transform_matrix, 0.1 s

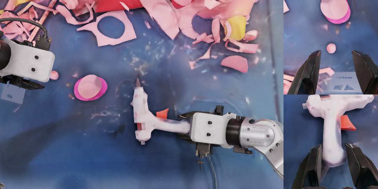R 188 -108 20, 10 76 -64, 99 -12 0, 30. L 281 165 59, -11 -44 -89, -97 23 1, 42. Camera 174 -8 714, 11 -2 -99, 2 -100 3
right matrix: 0.075 0.993 0.095 0.188 0.637 -0.121 0.761 -0.108 0.767 0.004 -0.641 0.020; gripper: 0.030
left matrix: -0.202 -0.973 -0.114 0.281 -0.868 0.231 -0.440 0.165 0.454 0.010 -0.891 0.059; gripper: 0.042

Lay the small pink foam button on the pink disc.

right matrix: 0.085 0.992 0.091 0.187 0.646 -0.124 0.753 -0.109 0.758 -0.005 -0.652 0.019; gripper: 0.000
left matrix: -0.201 -0.973 -0.114 0.281 -0.868 0.231 -0.439 0.165 0.454 0.011 -0.891 0.059
